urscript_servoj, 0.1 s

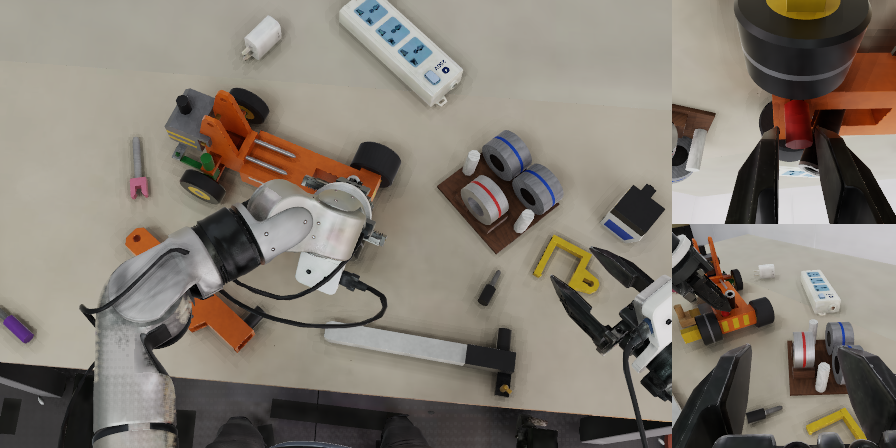R joints -1 -65 -7 2 58 6 50, 305 -215 160, 68 71 -20, 72 -69 0, 48. L joints -85 32 -74 24 54 -41 -50, 378 23 68, 50 -10 -86, 26 97 3, 19. Camera 60 -6 935, 32 5 -95, 15 -99 0
servoj([-0.0122, -1.1423, -0.1291, 0.0303, 1.0182, 0.1131, 0.8758]) # right
rq_move(105) # right
servoj([-1.4845, 0.5521, -1.3000, 0.4253, 0.9405, -0.7145, -0.8701]) # left
rq_move(195) # left

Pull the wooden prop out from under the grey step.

servoj([-1.4946, 0.6007, -1.2659, 0.3348, 0.8706, -0.7101, -0.9539]) # left
rq_move(199) # left
